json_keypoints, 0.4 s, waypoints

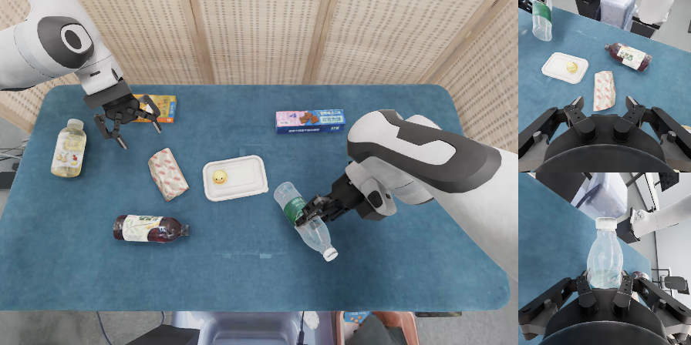R 414 -110 107, -51 56 -65, -16 68 71, 55. L 580 342 126, -46 -34 -82, -59 80 -1, 85. Camera 287 1 760, 35 3 -94, 12 -99 1
{"right": {"points": [475.2, -177.6, 184.5, 419.5, -135.7, 79.9, 407.6, -84.9, 133.2]}, "left": {"points": [634.9, 383.3, 224.0, 549.0, 384.1, 125.2, 611.4, 299.8, 125.9]}}

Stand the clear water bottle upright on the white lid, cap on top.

{"right": {"points": [504.8, -163.0, 177.9, 440.6, -84.5, 111.4, 450.7, -62.7, 136.4]}, "left": {"points": [634.4, 383.7, 223.4, 548.2, 384.4, 124.8, 610.7, 300.1, 125.4]}}
